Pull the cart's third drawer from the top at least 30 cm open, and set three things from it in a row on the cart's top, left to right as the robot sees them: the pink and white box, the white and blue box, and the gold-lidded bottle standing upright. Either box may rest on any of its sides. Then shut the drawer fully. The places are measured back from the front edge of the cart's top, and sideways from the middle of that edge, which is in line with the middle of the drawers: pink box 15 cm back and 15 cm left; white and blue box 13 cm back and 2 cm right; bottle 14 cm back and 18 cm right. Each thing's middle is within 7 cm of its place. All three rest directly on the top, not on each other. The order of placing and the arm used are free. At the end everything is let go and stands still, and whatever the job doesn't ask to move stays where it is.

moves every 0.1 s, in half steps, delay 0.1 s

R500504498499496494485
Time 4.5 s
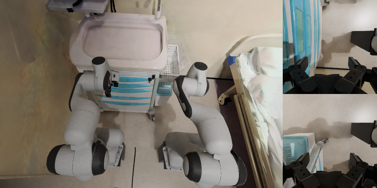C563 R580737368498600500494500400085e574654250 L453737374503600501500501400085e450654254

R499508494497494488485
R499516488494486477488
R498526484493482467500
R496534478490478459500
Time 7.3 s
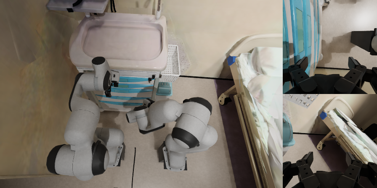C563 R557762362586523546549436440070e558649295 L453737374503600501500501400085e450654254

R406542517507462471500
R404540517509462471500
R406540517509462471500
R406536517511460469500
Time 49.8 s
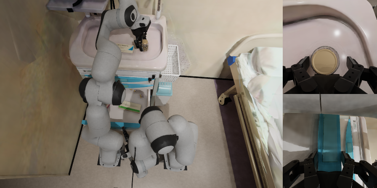C563 R476772317456492589500400491049e525664288 L511687433533594489471499404078e462656329

R492502475
R492502475
R492502475
R492502475
R492502475
R492502475
R491502465 L489484505
R490502455 L479468510
R491502447 L459448504500498500507
R491502443 L444434497498496502507
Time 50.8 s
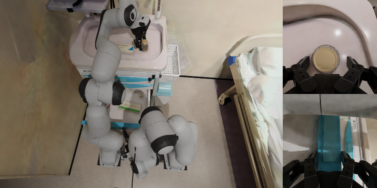C563 R476772316456492589500400491049e524664288 L510684433533594491472500404079e461656329

R491502451 L452448495496496502505
R492502461 L452464475494490503500
R491502469 L454480453491484507500
R492502475 L450490431491478509500
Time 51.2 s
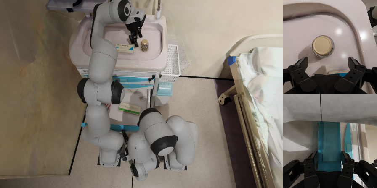C563 R476772312455492589500400491049e523665286 L502677432532595493478500402085e459655327

R492502475 L446494410491476509500
R492502475 L443496398491474509500
R492502475 L446498394493474509500
R492502475 L448504397493472509500
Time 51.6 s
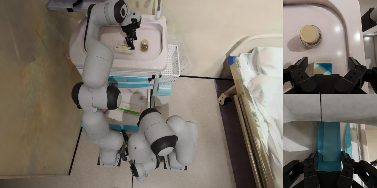C563 R476772312455492589500400491049e523665286 L494674422527596493492495400085e456651317

R492502475 L449508399493472509500
R492502475 L451510401495472510500
R492502475 L453510401495472510500
R492502475 L453510403495472508500
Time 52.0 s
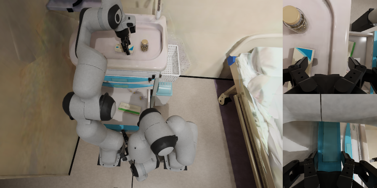C563 R476772312455492589500400491049e523665286 L486673409522597494507492401085e452647303

R492502475 L455510403497472508500
R492502475 L453510405497472510500
R492502475 L451510405497472510500
R492502475 L451510405495472510500
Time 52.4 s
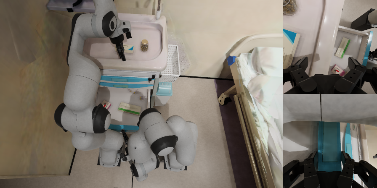C563 R476772312455492589500400491049e523665286 L478673397518598495522491403085e448646290

R492502475 L451510403495472512500
R492502475 L451512401495472512500
R492502475 L451514399493472513500
R492502475 L451522399493472513500
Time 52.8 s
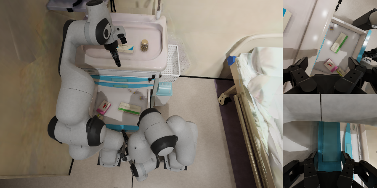C563 R476772312455492589500400491049e523665286 L471673387515599496535491407085e446647279

R492502475 L449526401493470513500
R492502475 L449536405493470513500
R492502475 L449544407491470513500
R492502475 L450554413491472513500
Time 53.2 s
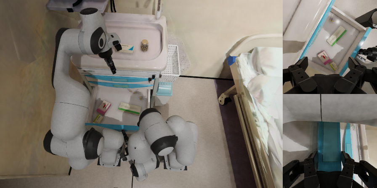C563 R476772312455492589500400491049e523665286 L462676374509599496551492414085e445650266

R492502475 L451562419493472513500
R492502475 L455572427493474511500
R492502475 L458578434493474511500
R492502475 L463586446495476512500
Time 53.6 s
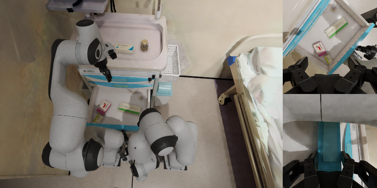C563 R476772312455492589500400491049e523665286 L455683365505600493561491422085e445653258

R492502475 L466590457497478512500
R492502475 L469596467499480510500
R492502475 L472598473499482510500
R492502475 L474598479499484508500
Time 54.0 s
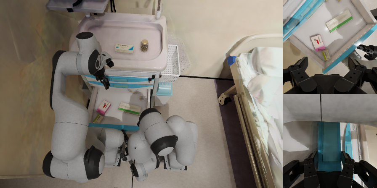C563 R476772312455492589500400491049e523665286 L449697360502600490571492430085e446656251

R492502475 L475598484499484508500
R492502475 L477598486499486508500
R492502475 L477598488499486508500
R492502475 L477598490501486508500
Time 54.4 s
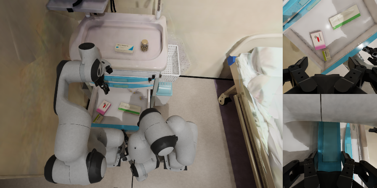C563 R476772312455492589500400491049e523665286 L445711359500599489576493435085e448658247

R492502475 L477598490501486508500
R492502475 L477596490499486508500
R492502475 L475596488499486508500
R492502475 L475596490499486508500
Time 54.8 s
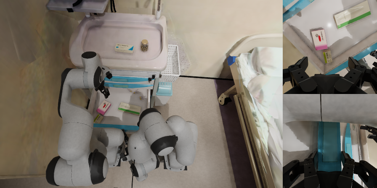C563 R476772312455492589500400491049e523665286 L442723358498599488580495440085e449659246

R492502475 L473596489499486508500
R492502475 L473596491499486508500
R492502475 L473596491497486508500
R492502475 L473596493497486508500
